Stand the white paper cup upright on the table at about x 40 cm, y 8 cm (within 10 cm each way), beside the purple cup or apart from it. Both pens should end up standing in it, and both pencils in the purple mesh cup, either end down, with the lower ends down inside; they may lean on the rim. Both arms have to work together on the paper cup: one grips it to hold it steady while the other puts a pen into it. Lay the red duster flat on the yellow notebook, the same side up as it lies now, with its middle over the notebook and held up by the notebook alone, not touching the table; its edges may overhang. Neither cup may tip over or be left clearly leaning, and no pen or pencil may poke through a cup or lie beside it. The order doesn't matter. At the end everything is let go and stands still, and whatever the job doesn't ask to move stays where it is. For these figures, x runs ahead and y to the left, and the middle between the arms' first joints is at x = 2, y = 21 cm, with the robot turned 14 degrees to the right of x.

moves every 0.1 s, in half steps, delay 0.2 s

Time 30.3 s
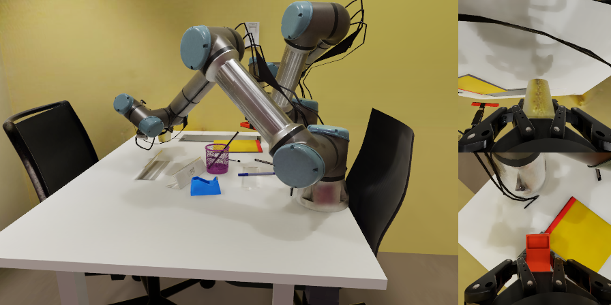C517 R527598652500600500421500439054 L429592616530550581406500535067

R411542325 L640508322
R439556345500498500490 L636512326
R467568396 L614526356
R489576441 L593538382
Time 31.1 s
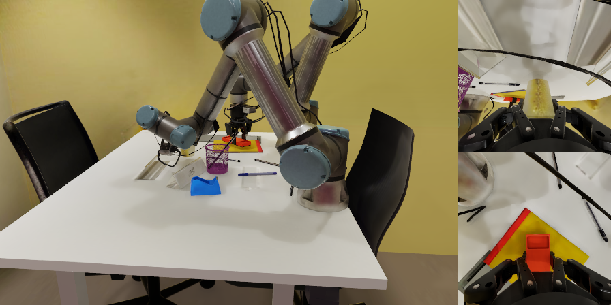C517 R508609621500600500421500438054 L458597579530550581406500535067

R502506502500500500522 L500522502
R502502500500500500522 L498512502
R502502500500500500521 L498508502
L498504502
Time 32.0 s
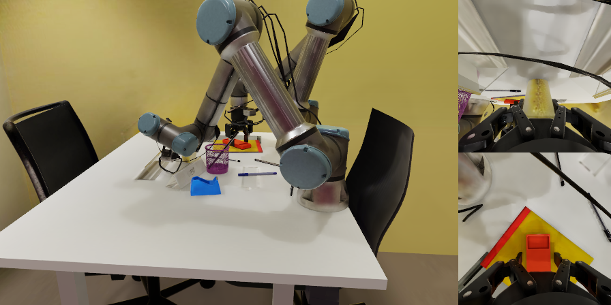C517 R509611621500600500421500438076 L458602578530550581406500535067

R523420420500560500500
R536446377500592500500
R545470346500616500500
R552484327500628500460
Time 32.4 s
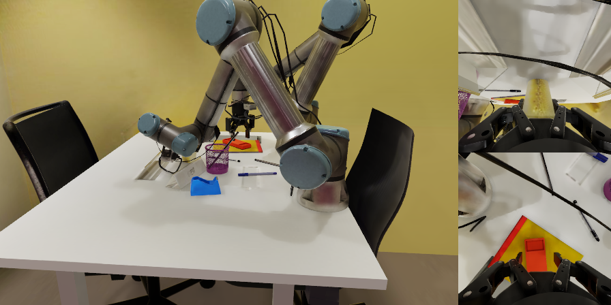C517 R510603616500600500415500447076 L458602578530550581406500535067

R555492317500634500460
R561496310500638500460
R562496304500642500490
R565494296500648500471
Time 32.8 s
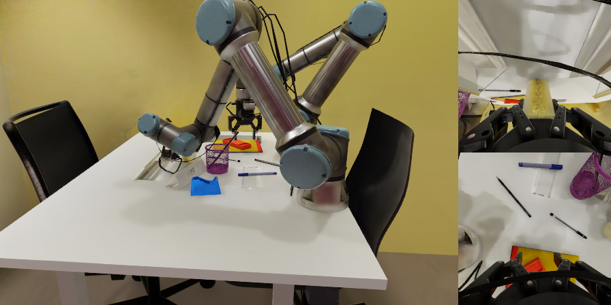C517 R515600599500600500401500488069 L458602579530550581406500535067

R569494288500654500487
R568492280500660500500
R573490269500668500500
R576490259500674500500
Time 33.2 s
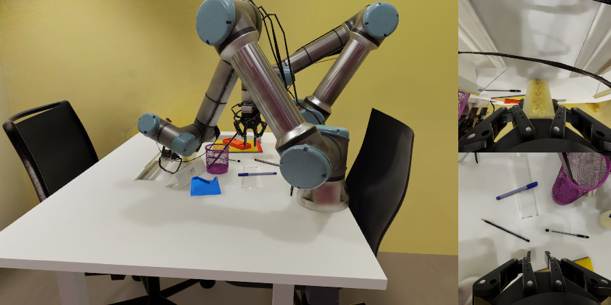C517 R520600583500600500405500531035 L458602579530550581406500535067

R579490249500682500500
R581490248500680500500
R582492250500678500500
R574494285500654500500
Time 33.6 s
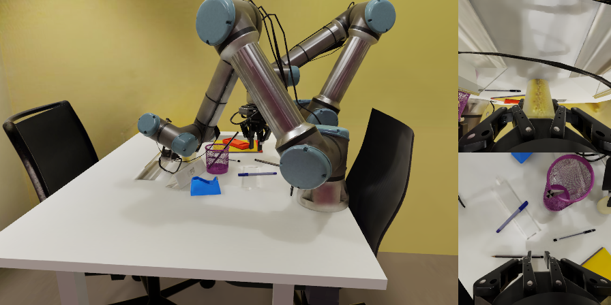C517 R524599566500600500426500567034 L458602579530550581406500535067

R565496320500628500500
R556498353500604500500
R545498388500578500500
R534500425500552500500
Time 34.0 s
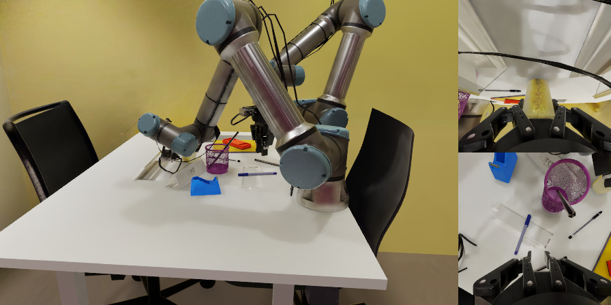C517 R529598549500600500461500592034 L458602579530550581406500535067

R520500456500530500500
R510500479500514500500
R503500490500506500500
R501500494
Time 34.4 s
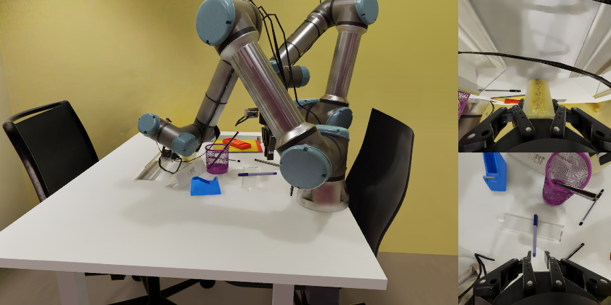C517 R533598538500600500486500599034 L458602579530550581406500535067

hold
hold
R501534494
R503570492500502500500
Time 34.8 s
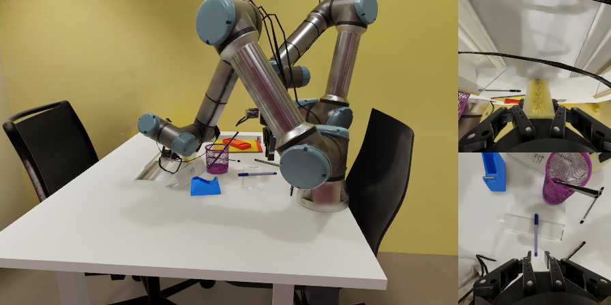C517 R533598537500600500488500599034 L458602579530550581406500535067

R503592492
R505602494
R504580496
R504556500
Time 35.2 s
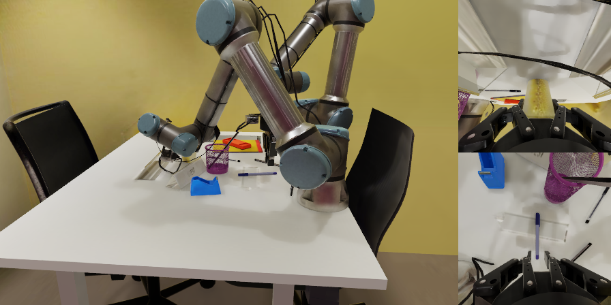C517 R533604536500600500488500599034 L458602579530550581406500535067

R502532502
R502518502
R502508502500500500466
R502504502500500500466
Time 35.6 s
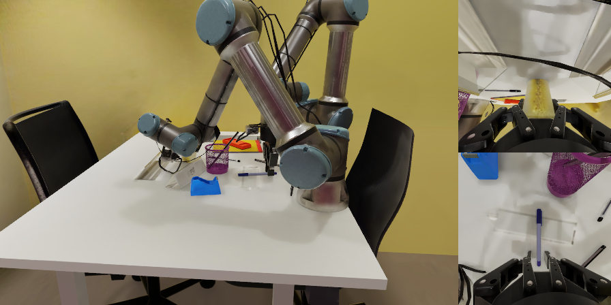C517 R534612536500600500489500599034 L458602579530550581406500535067

R502502500500500500466
R500502500
R500502500500500500478
R500502500500500500492
